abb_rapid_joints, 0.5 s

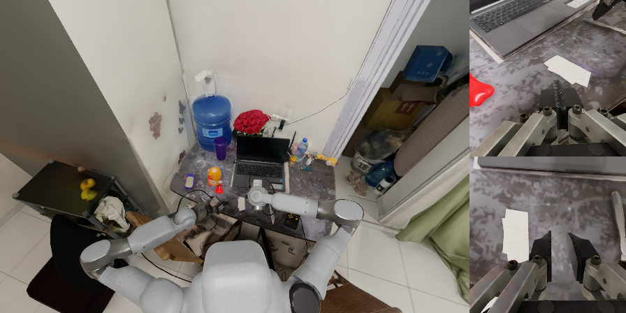R joints -137 -46 106 113 157 -10 75, 520 -122 90, 44 -4 -90, -9 -100 0, 19. L joints -20 -27 67 -119 -82 20 -5, 500 34 83, 52 -65 -56, -78 -63 1, 0. Camera -66 -2 1130, 66 -2 -75, -4 -100 -1
T_ROB_R: MoveAbsJ [-137.1,-46.5,106.1,113.1,157.2,-10.1,74.6], vmax, fine, tool0;
T_ROB_R: g_MoveTo 19.5;
T_ROB_L: MoveAbsJ [-19.6,-26.8,67.4,-119.2,-82.1,19.9,-5.4], vmax, fine, tool0;
T_ROB_L: g_MoveTo 0.0;

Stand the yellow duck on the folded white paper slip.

T_ROB_R: MoveAbsJ [-131.7,-31.8,104.2,121.0,157.8,-17.5,74.0], vmax, fine, tool0;
T_ROB_R: g_MoveTo 20.1;
T_ROB_L: MoveAbsJ [-26.0,-22.4,61.3,-105.8,-81.0,25.9,14.1], vmax, fine, tool0;
T_ROB_L: g_MoveTo 40.0;
